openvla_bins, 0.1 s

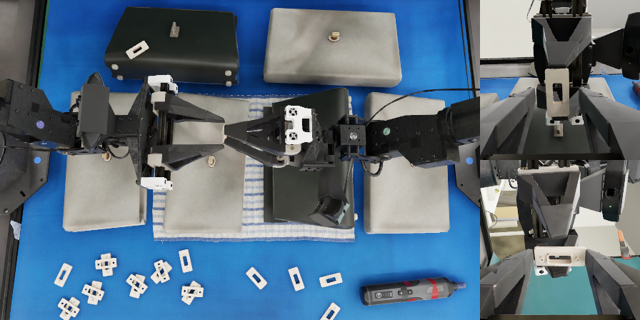R -11 -31 574, -100 -2 -8, 9 -20 -98, 38. L -33 -37 571, 99 0 -11, -2 98 -20, 32. Camera 778, -1 -21 -98

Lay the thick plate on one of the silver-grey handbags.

128 128 128 128 128 128 115 128 128 128 128 128 127 136
